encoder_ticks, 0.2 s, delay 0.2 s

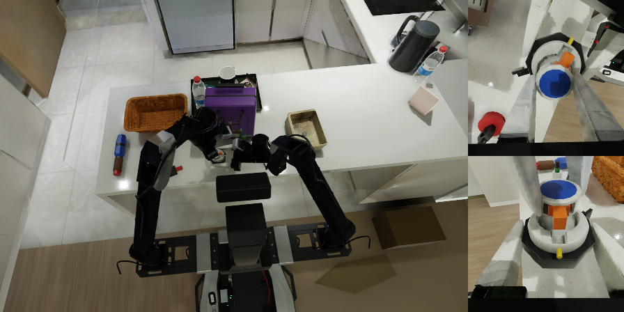R joints 35 142 -52 -77 43 -11, 348 68 120, 18 97 -16, 98 -19 -1, 68. L joints -33 125 -103 52 -9 36, 348 78 163, 8 -29 -95, -94 -34 3, 36. Camera -141 27 1065, 46 -3 -89, -10 -100 -2
2450,3665,1459,1168,2540,1921,68,1668,3473,875,2644,1940,2460,36

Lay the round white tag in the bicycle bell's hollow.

2450,3665,1459,1168,2540,1921,27,1664,3486,870,2639,1942,2464,0
